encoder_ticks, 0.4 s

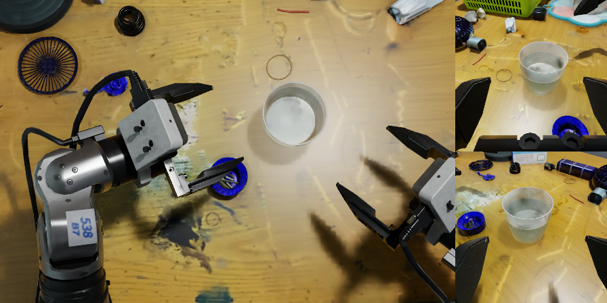R joints 19 -37 -8 -23 29 5 41, 219 -157 99, 68 65 -33, 69 -72 0, 81. L joints -20 10 2 -21 13 35 -72, 268 5 110, 31 -89 -32, -94 -33 0, 81. Camera 153 6 707, 14 -1 -99, -7 -100 0
2262,1625,1955,1789,2382,2106,2516,81,1821,2165,2069,1811,2200,2443,1229,81

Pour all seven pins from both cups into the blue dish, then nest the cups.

done
